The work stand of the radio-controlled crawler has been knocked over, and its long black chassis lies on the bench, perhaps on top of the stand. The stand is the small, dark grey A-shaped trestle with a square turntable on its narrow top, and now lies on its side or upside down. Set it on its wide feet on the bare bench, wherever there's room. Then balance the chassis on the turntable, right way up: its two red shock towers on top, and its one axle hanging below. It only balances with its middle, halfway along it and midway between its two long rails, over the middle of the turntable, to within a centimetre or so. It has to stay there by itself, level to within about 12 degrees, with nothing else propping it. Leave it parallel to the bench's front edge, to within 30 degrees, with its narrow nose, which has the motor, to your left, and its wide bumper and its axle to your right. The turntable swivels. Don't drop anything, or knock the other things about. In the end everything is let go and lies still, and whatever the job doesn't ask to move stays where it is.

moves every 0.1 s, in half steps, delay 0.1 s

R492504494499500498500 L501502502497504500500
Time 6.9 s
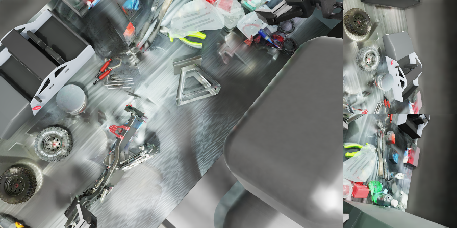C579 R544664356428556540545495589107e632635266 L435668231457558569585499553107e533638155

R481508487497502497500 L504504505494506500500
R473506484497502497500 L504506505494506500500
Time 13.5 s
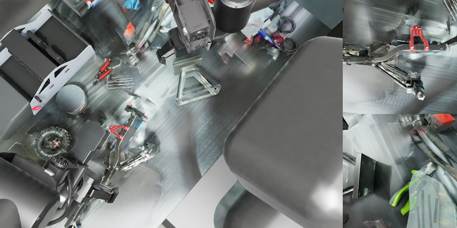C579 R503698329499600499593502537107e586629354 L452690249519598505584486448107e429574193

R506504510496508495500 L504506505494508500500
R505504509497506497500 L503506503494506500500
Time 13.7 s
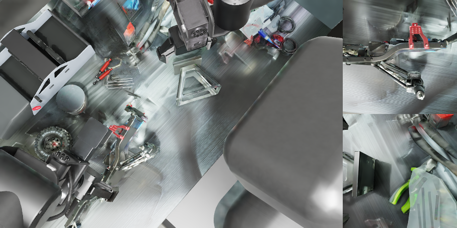C579 R504698330500600497594501534107e585627355 L452691250519598503583485446107e429574196

R502502506e497484508
Re497486508
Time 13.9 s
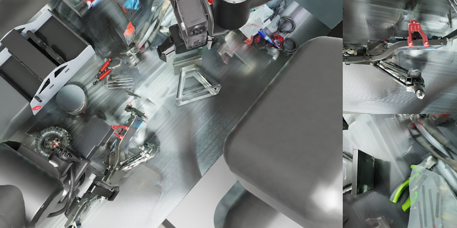C579 R504698330501600496594500533107e585627355 L453691250519598501582484445107e429574198

R501498504
hold
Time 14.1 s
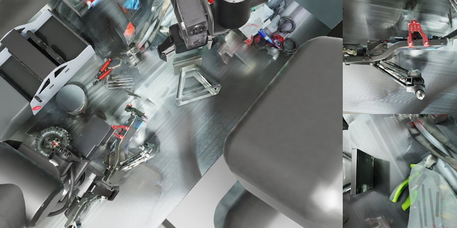C579 R505699331501600497595500532107e585626356 L453691250519598501582484445107e429574199

hold
hold
R500510500 L503512500500500500484
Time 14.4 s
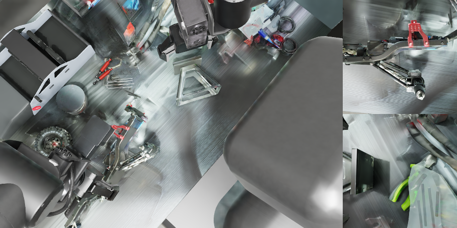C579 R505698331501600497595500532107e585626356 L453691250519598501582484445107e428574199

R500520497 L503522500500500500484
R502528496 L504530499503500500488
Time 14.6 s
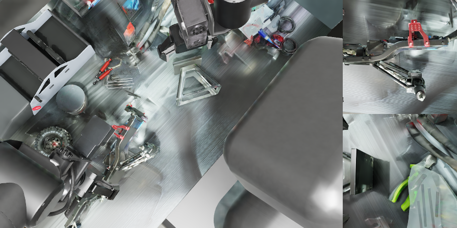C579 R504699331501600497595500532107e585626356 L453693250519598500582484445099e428575199

R503528492 L503530500
R503528495e490494504 L503530497
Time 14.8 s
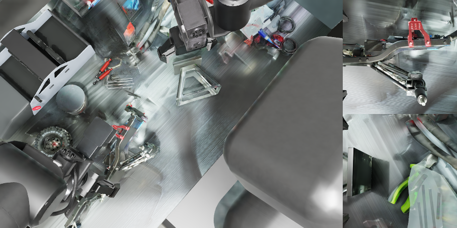C579 R505702330501600497595500532107e585626356 L453696250519598501582485445091e428577200

R502520496e488488508 L502522499
R500518500 L503522500501502502485
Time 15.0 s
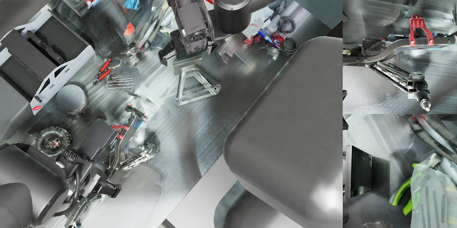C579 R505705329501600496595500533107e584626356 L454698250519598501582485445091e427578201

R502522499 L501526502501502502485
R502526496 L503530500501500502489
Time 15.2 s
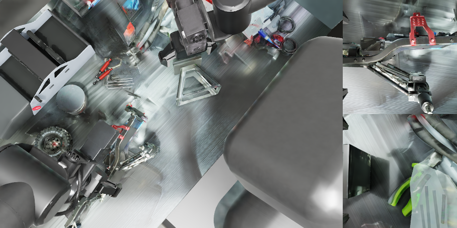C579 R505706330501600497595500533107e583626356 L454701250519598502582485444084e427580202

R503528495499502498500 L503530500
R502528493 L504530499
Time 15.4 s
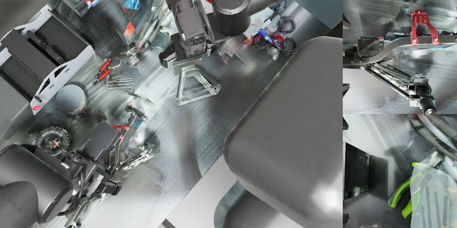C579 R505708329501600497595500532107e583627356 L454704250518598502582486444077e427582203

R502520496e491498502 L502520499
R500520497e490496504 L503518500
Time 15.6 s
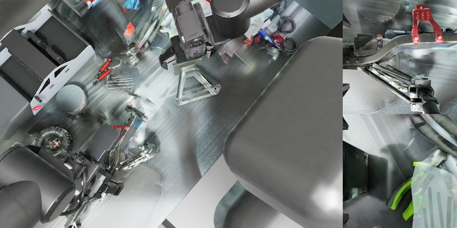C579 R505711329501600496595500532107e582627355 L454706250519598502582486444077e427584204

R498522501 L503522503
R500518500 L503518503
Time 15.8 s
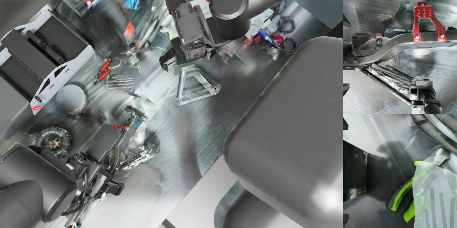C579 R505713328501600496595500532107e581627356 L455708250519598502582486444077e426585205

R500512500 L501512502
R500508500500500500460 L500504503501500502460
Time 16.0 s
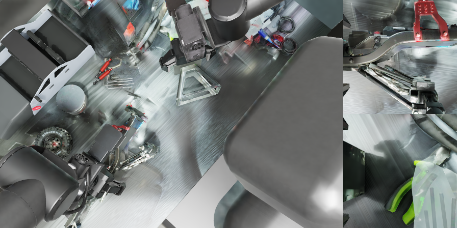C579 R505714329501600496595500532107e581627355 L455710250519598502582486444077e426586205

R502504499500500500460 L498502501501500502460
R500502497500500500460 L498500501500502500460
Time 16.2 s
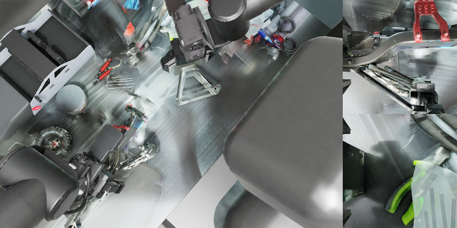C579 R505715329501600496595500532091e581627355 L455710250518598502582486445057e426587206

R500502497500500500460 L500500500500502500460
R500502497500500500460 L498500501500500500464
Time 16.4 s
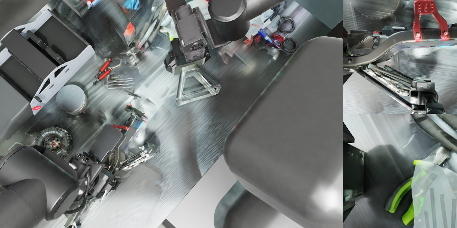C579 R505715329501600496595500532082e581627355 L455710250519598502582486444036e426587206

R500502497500500500460 L498500501501500502465
L498500501501500502465
